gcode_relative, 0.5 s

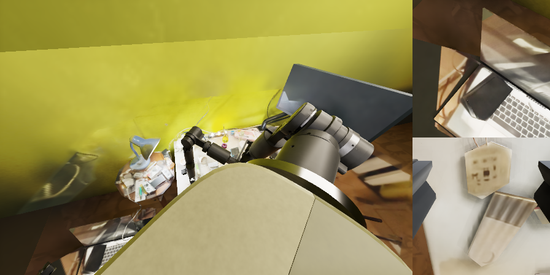R 436 -302 69, -1 0 -100, 79 -61 -1, 56. L 596 409 98, 74 1 -68, 1 -100 0, 78. Base. Head -49 46. Camera 98 -46 876, 46 -52 -72, -75 -67 0

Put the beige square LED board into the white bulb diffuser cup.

T1 G91 G1 X3.2 Y-5.7 Z-38.2 A-0.2 B-0.6 C1.0 S57.1
